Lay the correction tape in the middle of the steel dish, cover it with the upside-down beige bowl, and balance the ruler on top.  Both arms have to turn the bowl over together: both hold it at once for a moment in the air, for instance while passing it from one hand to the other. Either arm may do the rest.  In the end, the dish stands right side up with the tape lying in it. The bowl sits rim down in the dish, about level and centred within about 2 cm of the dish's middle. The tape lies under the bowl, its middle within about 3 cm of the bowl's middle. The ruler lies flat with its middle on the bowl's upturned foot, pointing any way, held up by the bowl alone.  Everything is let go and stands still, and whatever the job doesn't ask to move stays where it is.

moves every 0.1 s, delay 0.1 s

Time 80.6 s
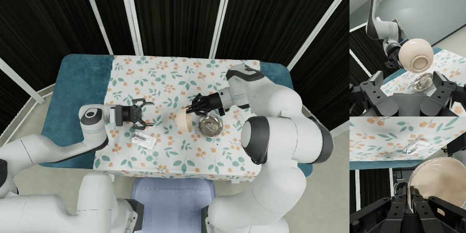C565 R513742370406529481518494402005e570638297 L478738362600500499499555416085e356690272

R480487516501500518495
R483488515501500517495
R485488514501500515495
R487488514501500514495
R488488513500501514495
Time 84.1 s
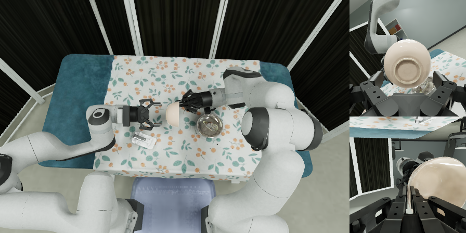C565 R502737375402499481519500402005e575649308 L487737361600500499499554416085e356692277

L513500501
L513500501
L512500501
L510500501
L508500501
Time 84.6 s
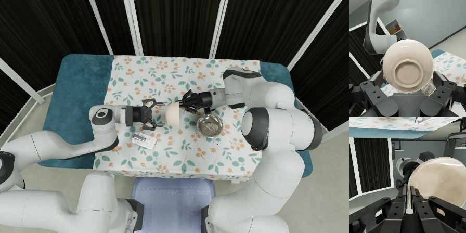C565 R502738375402499481519500402005e575649308 L490737361600499499499553415085e357693279

L506500501
L505500501
L504500501
L504500501
L504500500
L503500500
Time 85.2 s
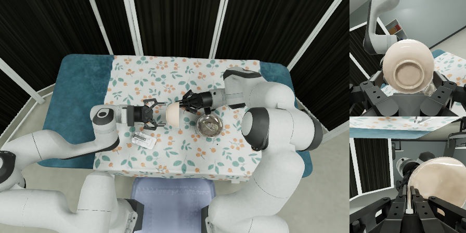C565 R502738375402500481519500402005e575649308 L491737361600499499499554416085e357694280

L502501500501501500460
L500501500501501500460
L499501501500500500463
L498501501500500500473
R496500498 L499500500500500500482
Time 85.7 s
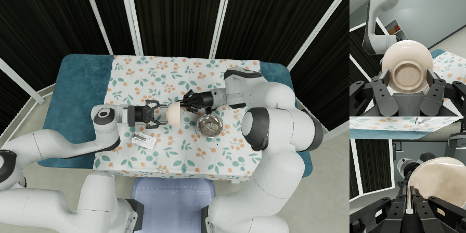C565 R503738375402500482518499402005e575648307 L492737361600500499499555416063e357694281

R496500498 L499500500500500500482
R496500498 L499500500500500500482
R496500498
R496500498
R496500498
R496500498
R496500498
R496500498500499500525
R496500498500499500525
R498500499500499500523
R503500501501500500515
